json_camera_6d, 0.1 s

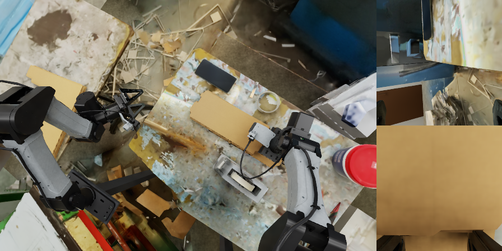R 292 66 743, 0 2 100, 52 -85 2, 55. L -183 -100 772, 83 -44 33, -12 43 90, 94. Camera 807, -15 -12 -98
{"right": {"position": [0.292, 0.066, 0.743], "rotation": [-0.854, -0.519, 0.015, 0.520, -0.854, 0.016], "gripper": 0.055}, "left": {"position": [-0.183, -0.100, 0.772], "rotation": [0.537, 0.787, -0.304, -0.122, 0.429, 0.895], "gripper": 0.094}}

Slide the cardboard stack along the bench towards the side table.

{"right": {"position": [0.313, 0.081, 0.724], "rotation": [-0.850, -0.523, -0.059, 0.523, -0.852, 0.019], "gripper": 0.056}, "left": {"position": [-0.152, -0.112, 0.754], "rotation": [0.551, 0.747, -0.372, -0.228, 0.563, 0.794], "gripper": 0.093}}
